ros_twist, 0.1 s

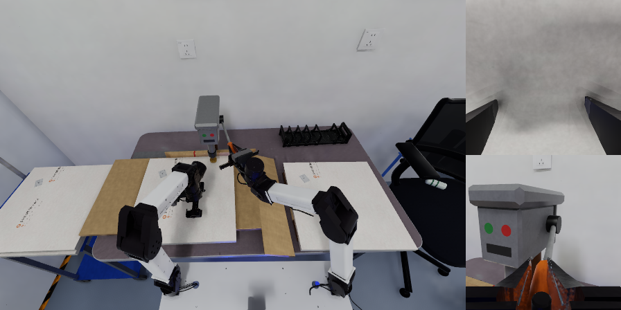R 453 79 277, 89 45 10, 45 -89 0, 14. L 279 225 91, 0 0 -100, 100 4 0, 87. Camera -119 55 863, 67 2 -75, 0 -100 -3

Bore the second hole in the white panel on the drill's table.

right_twist: {linear: {x: 0.003, y: -0.008, z: -0.060}, angular: {x: 0.01, y: 0.03, z: -0.02}}
right_gripper: {position: 0.011}
left_twist: {linear: {x: 0.000, y: 0.000, z: 0.000}, angular: {x: 0.00, y: 0.00, z: 0.00}}
left_gripper: {position: 0.088}
